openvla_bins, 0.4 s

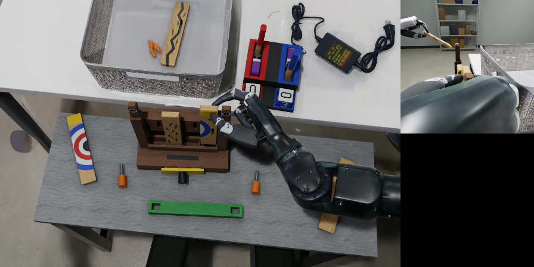R 22 -42 800, -98 -20 9, 22 -92 34, 12, tips -29 91 165, -31 130 175, -32 98 117, -51 101 113, -69 103 108. L -397 56 752, -15 -54 83, 1 -84 -55, 11, tips -12 103 166, -14 136 176, 0 104 118, 20 108 119, 38 109 119. Camera 875, 0 -36 -93

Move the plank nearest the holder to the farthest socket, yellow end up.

128 129 129 128 128 128 0 128 128 128 128 128 128 128 128 128 128 128 128 128 128 128 128 128 128 128 128 128 0 128 128 128 128 128 128 128 128 128 128 128 128 128 128 128
